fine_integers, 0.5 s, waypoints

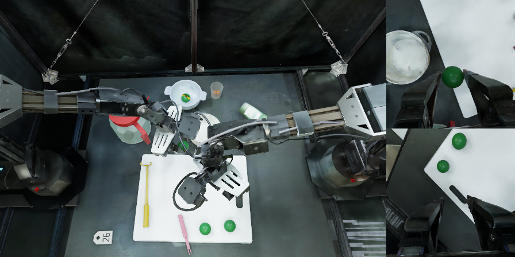R -90 -70 148, -34 -14 -93, 69 64 -34, 35. L 60 42 114, -16 -44 -88, -94 34 0, 35. Camera -223 11 811, 44 0 -90, -3 -100 -1
-9028,-6965,14795,-11775,-26019,3900,3549,5986,4168,11415,15581,-22231,3949,3451

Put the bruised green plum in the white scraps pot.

-11039,-3204,13178,-6725,-25455,4285,3430,13545,-3808,9292,16404,-21793,4163,3054
